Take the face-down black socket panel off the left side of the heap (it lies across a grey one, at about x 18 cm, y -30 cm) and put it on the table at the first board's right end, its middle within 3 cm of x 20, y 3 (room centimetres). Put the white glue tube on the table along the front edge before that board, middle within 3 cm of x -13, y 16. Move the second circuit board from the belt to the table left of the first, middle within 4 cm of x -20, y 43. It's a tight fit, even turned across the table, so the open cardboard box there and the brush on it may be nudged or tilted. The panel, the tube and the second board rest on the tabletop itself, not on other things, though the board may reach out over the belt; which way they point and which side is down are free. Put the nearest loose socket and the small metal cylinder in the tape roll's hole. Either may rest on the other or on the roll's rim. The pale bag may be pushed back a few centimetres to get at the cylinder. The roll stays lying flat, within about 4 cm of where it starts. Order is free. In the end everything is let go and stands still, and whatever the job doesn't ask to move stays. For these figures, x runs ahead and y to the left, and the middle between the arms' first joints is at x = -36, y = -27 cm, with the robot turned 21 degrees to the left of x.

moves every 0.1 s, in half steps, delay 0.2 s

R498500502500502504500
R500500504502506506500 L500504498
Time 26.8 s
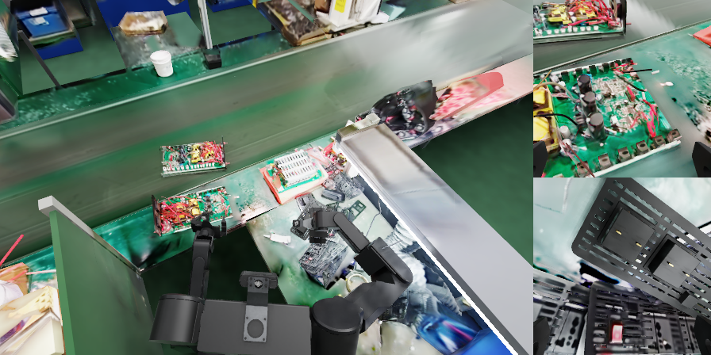C556 R556787378500596526502474596099e615739317 L444784388505538592600498495099e428793272

R496502508502514514500 L500504498
R492506510502518522500e512484492
R492510510502522526500e514486488
R506508512502522522500
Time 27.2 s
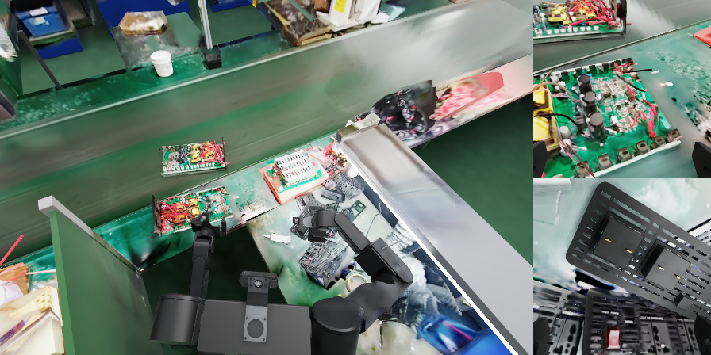C556 R551786380490595528513473595099e615740316 L444784388505538592600498495099e428793272

R500500518504524528500
R496510512502526528500
R496514512500526528500
R494512514502524528500
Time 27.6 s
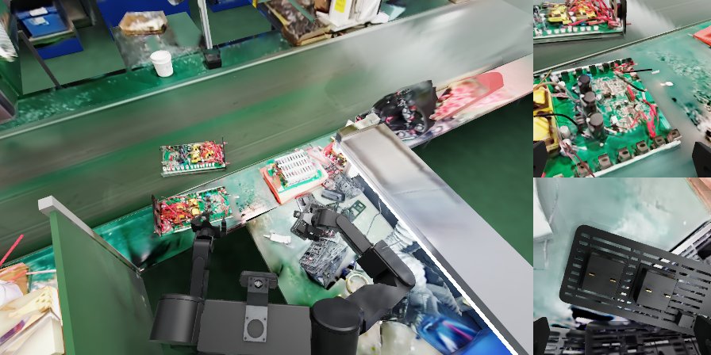C556 R549786383479592533530474592099e616740314 L444784388505538592600498495099e428793272

R496514516502524526500
R498518514500524526500
R496526512500518520500
R496532510500510512500
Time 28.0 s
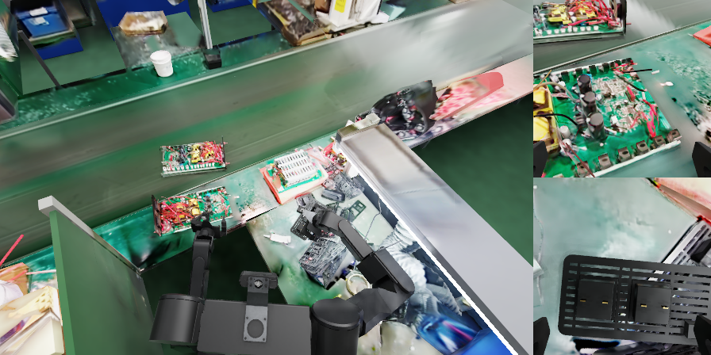C556 R548787385467586539549480585099e616745310 L444784388505538592600498495099e428793272

R500536510498506506500
R506534510
R508532508
R504524502
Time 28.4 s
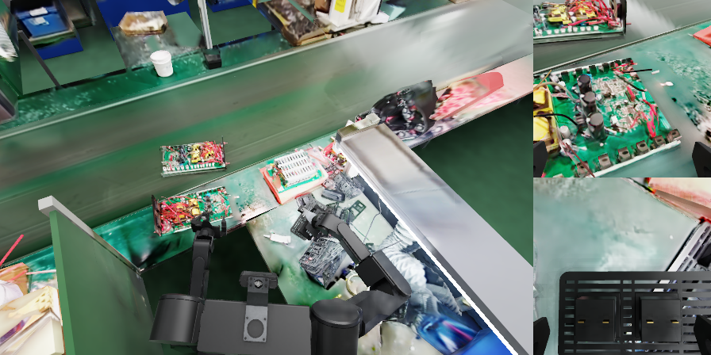C556 R546792388462583542556484581099e615748308 L444784388505538592600498495099e428793272

R502524500
R502524502
R502528502
R502528502
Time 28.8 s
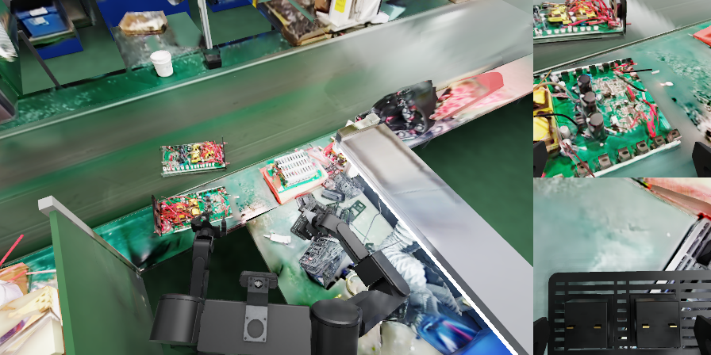C556 R547794389462582542556484581099e614749309 L444784388505538592600498495099e428793272

R502526500
R502524500
R502520498
R500516498
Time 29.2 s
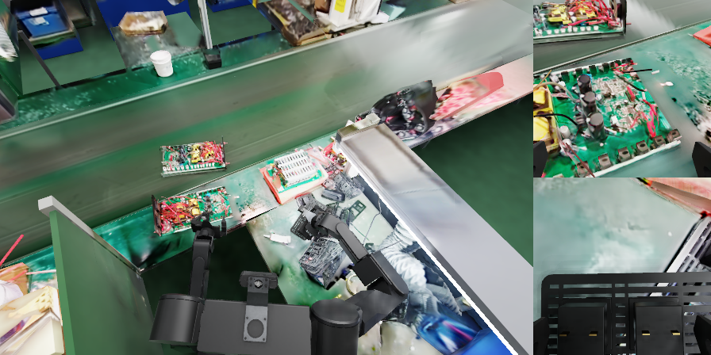C556 R547796389462583542556484581099e614750309 L444784388505538592600498495099e428793272

R500514498
R502514498
R502514498
R502512498
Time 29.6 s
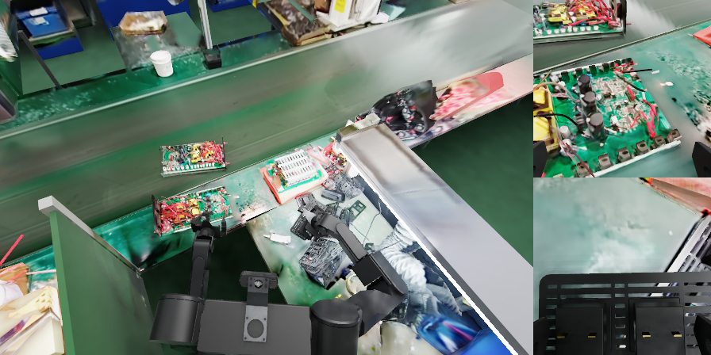C556 R547797390463583542557485581099e614750309 L444784388505538592600498495099e428793272

R500506498
hold
hold
hold
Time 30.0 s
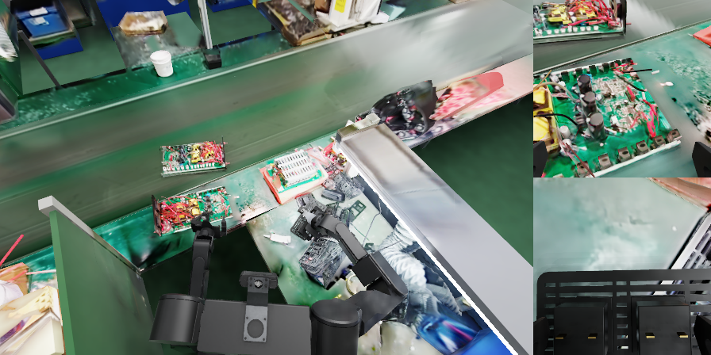C556 R547798389463583541557485581099e613751309 L444784388505538592600498495099e428793272

R500500500500500500474
R500500500500500500474
R500500500500500500486
R500500500500500500486
R500500500500500500486
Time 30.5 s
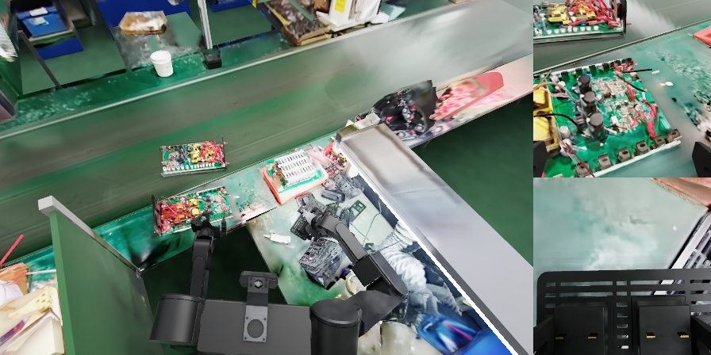C556 R547798389463583541557485581088e613751309 L444784388505538592600498495099e428793272

R498490500
R496482500
R484458504
R474438508
R444432518506496504490
R420432524510496504490
R422444520508494506490
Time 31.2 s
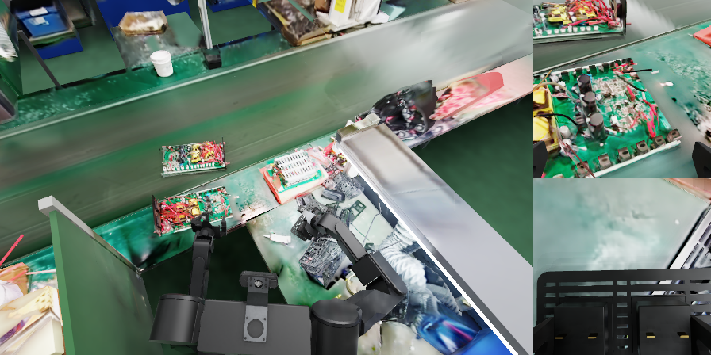C556 R546796388466586538558487580088e612751310 L444784388505538592600498495099e428793272

R422458514508492504490
R430468520506498502490
R414468520506496504490
R434472518506494502490
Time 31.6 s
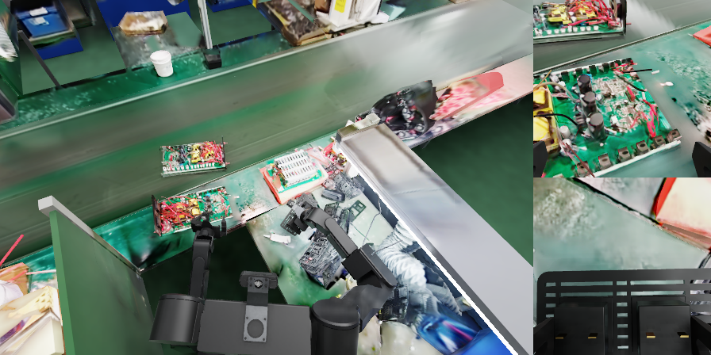C556 R534790392465585540558487580088e606753317 L444784388505538592600498495099e428793272

R444476524504494500490
R444484532
R430484540500498502490
R444484526
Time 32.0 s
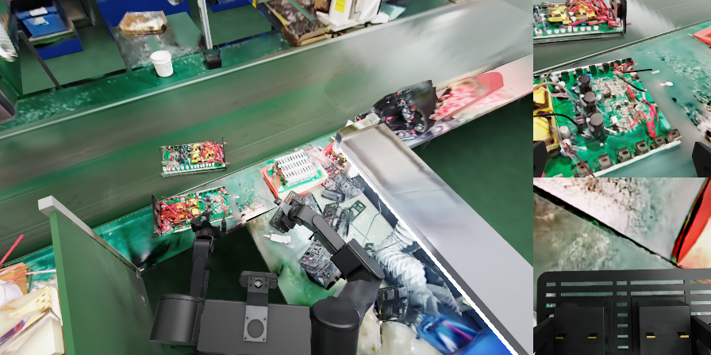C556 R520789394463584540556486582088e597756324 L444784388505538592600498495099e428793272

R458490534500494500490
R456496542498492498490
R442496552496494498490
R448488538
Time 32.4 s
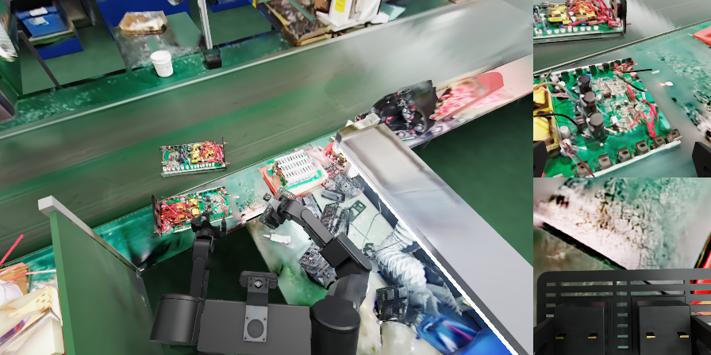C556 R510789399462585536552487584088e588756331 L444784388505538592600498495099e428793272

R456494538498494500490
R456502542496492500490
R446500554494494498490
R454496540496496500490
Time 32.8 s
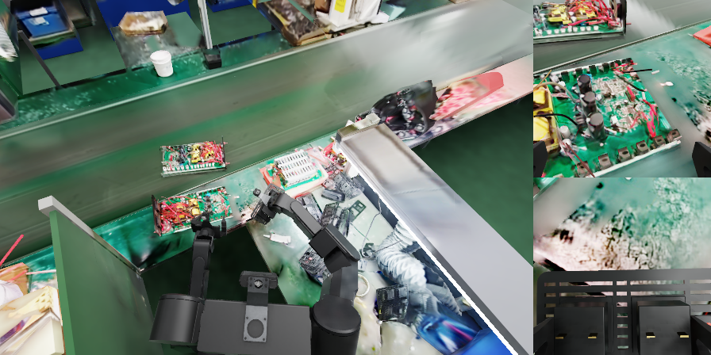C556 R499791405460586532547489587088e578753339 L444784388505538592600498495099e428793272

R458500538496496500490
R458506542494492498490
R450510552494494498490
R464506534
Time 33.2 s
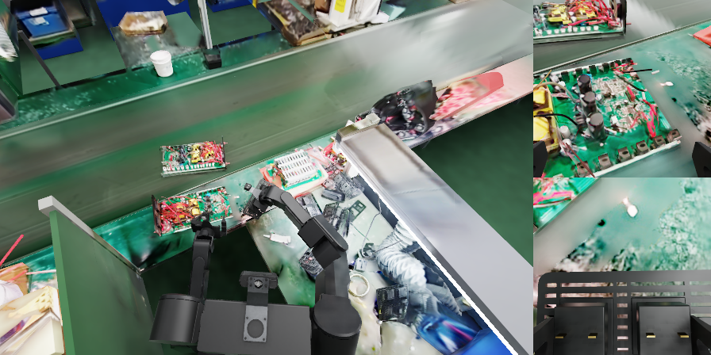C556 R489792412458587527542492590089e567748346 L444784388505538592600498495099e428793272

R482514528496500496490
R488512532
R490508540498502496490
R478498530
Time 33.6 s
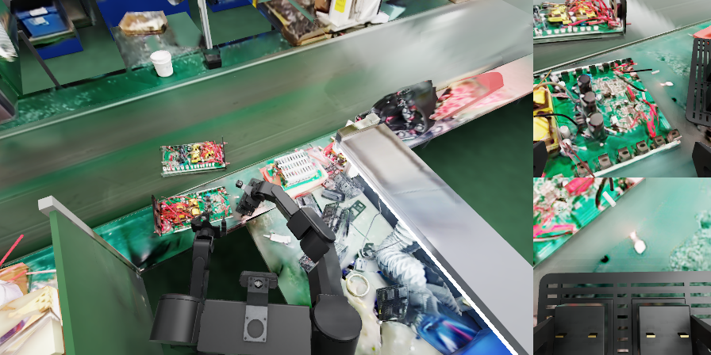C556 R480796416457588522538496592089e555743351 L444784388505538592600498495099e428793272

R490492526
R502498520
R506500518
R500500518
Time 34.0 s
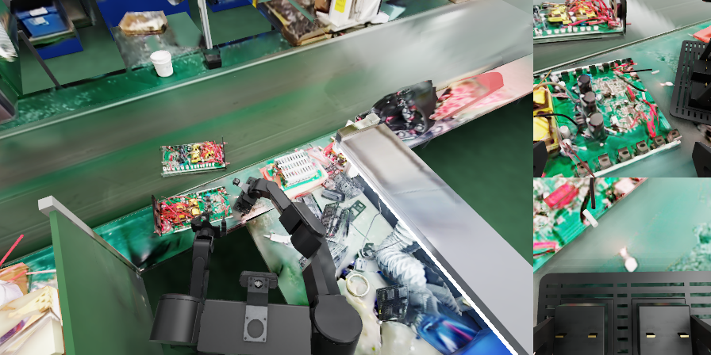C556 R477799420458588520538497593089e546738354 L444784388505538592600498495099e428793272

R496498516
R498504514
R502502510
R502506506
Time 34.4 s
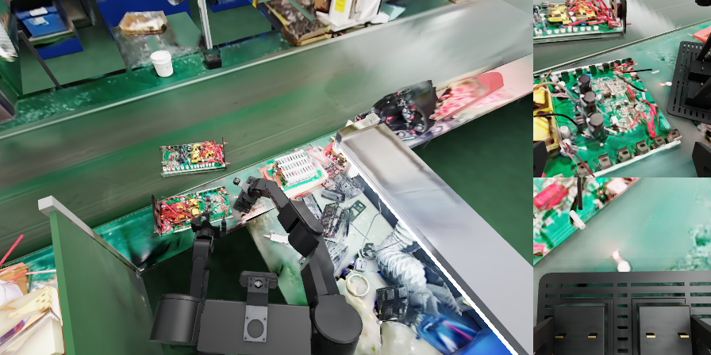C556 R476800422457588521538497593089e543736355 L444784388505538592600498495099e428793272

R504506506
R504506506
R506506504
R506506502
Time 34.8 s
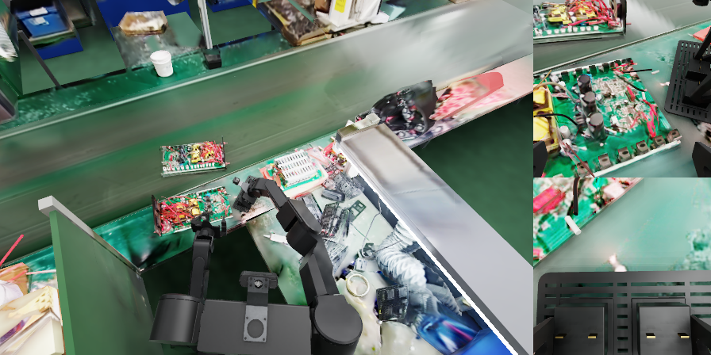C556 R476801422457588521537496593088e541734355 L444784388505538592600498495099e428793272

R506506502
R504504502
R506506502
R504504502
R504504502
R504504502
R504504502
R504504502
R504504502
R504504502
R504504502e490470510
R504504502e484450516
R518504504506492488490
R518502504504494488490
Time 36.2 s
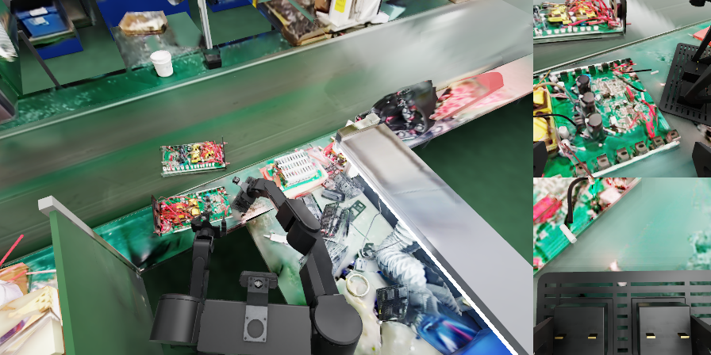C556 R474801422455587521541499591088e540733356 L444784388505538592600498495099e428793272

R510502504
R508502504
R510504504
R508502504
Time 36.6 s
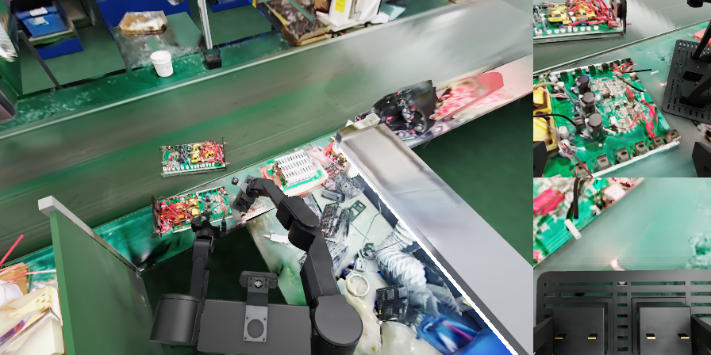C556 R475801422458588521537495593088e538729357 L444784388505538592600498495099e428793272

R508502504
R506502504
R508502504
R506502504
R506502504
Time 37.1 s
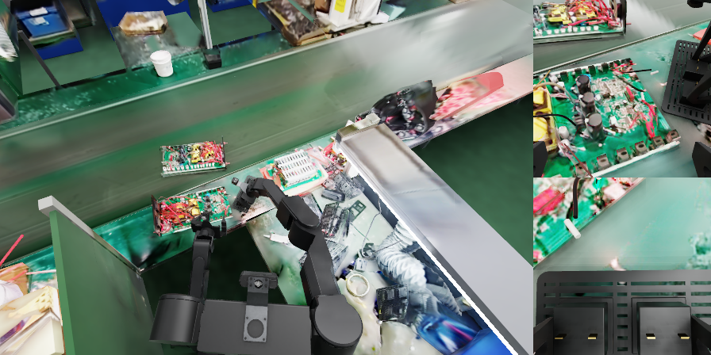C556 R475801422458588521537496593088e538728357 L444784388505538592600498495099e428793272

R508502504
R508502504
R508498502500502500514
R510496502500502500512
R518474498502502504510
R522444496504502508500
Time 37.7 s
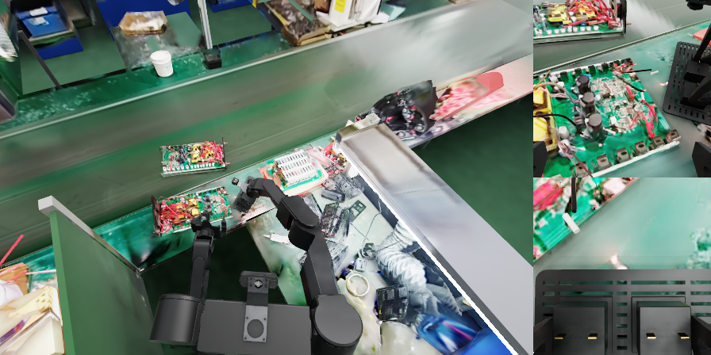C556 R476802422460589520537496593094e540728357 L444784388505538592600498495099e428793272

R538418484506502516500
R550406476506506522500
R550418470508506526500
R544434470508506524500
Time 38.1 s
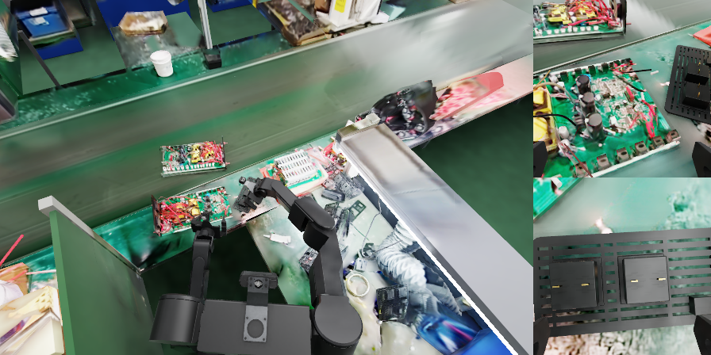C556 R486796420460589523543496590099e555730356 L444784388505538592600498495099e428793272

R534444466506504524500
R518450478506502518500
R530450484506506518500
R538444482506508522500
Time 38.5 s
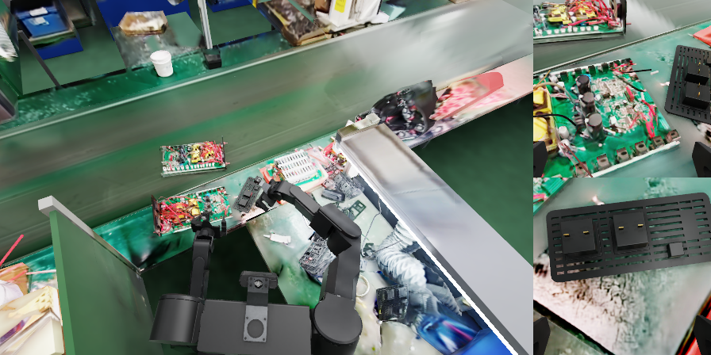C556 R499789415452583528549499587099e577733350 L444784388505538592600498495099e428793272

R554444476506510522500
R544456486506508516500
R534450482506506518500
R534444480506508522500
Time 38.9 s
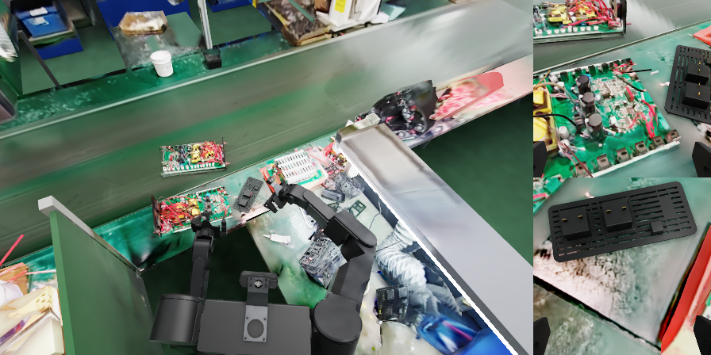C556 R509784412447578533555502583099e590734343 L444784388505538592600498495099e428793272

R552442476508510522500
R548456486506510516500
R540454482506510516500
R536446476508510520500
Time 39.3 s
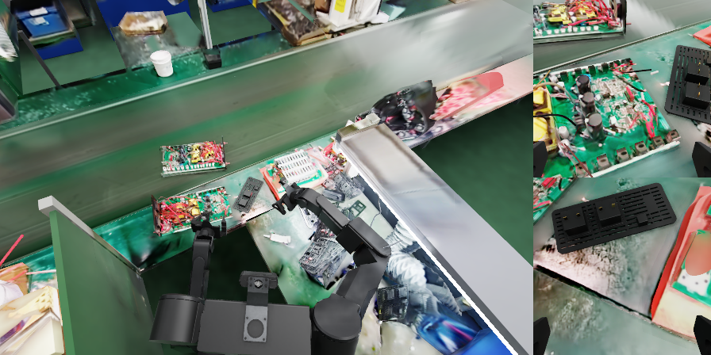C556 R521778408443572539562506579099e602735334 L444784388505538592600498495099e428793272

R550446466510510520500
R540460480508510512500
R528468470510512510490
R520464454516514512490
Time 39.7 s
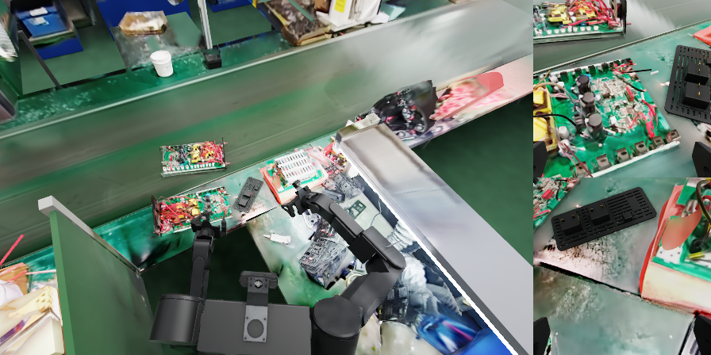C556 R532774404441566546568510573099e611735324 L444784388505538592600498495099e428793272

R530470438514512510495
R538478438516516508493
R526474438520518508493
R514480424516516508500
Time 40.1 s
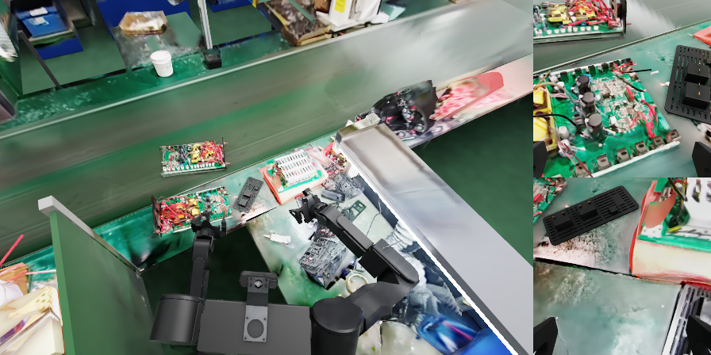C556 R537773397444560557575508565087e618736314 L444784388505538592600498495099e428793272

R516482424518516506492
R518480426520516506492
R520482426516516506500
R520482428516516506493
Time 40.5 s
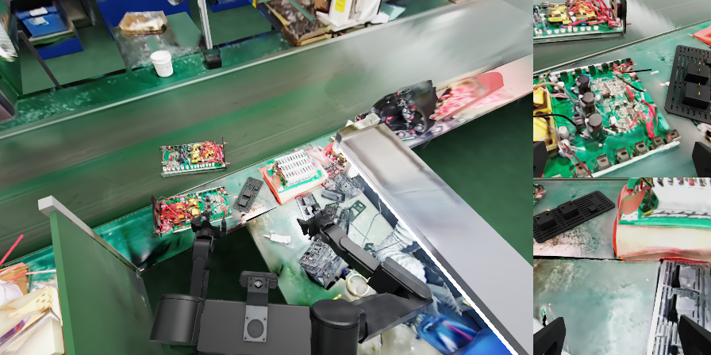C556 R545774385454551572585503553075e625737301 L444784388505538592600498495099e428793272

R520480430518518508493
R520484430516518508500
R520488430516516506493
R522486432516518506492
